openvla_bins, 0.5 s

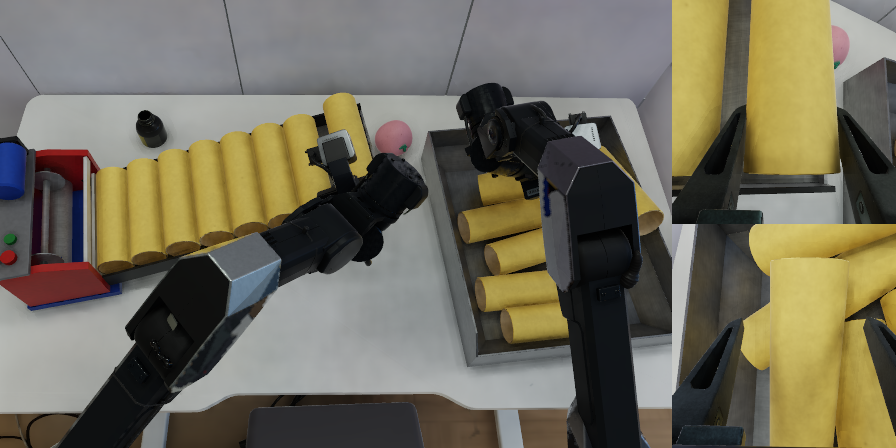R 354 -91 896, 75 4 66, 13 97 -21, 75. L 33 -69 844, 2 -46 89, 93 -31 -18, 54. Camera 863, 1 -47 -88

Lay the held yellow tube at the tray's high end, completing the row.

138 131 148 129 129 128 111 130 132 136 128 128 127 182
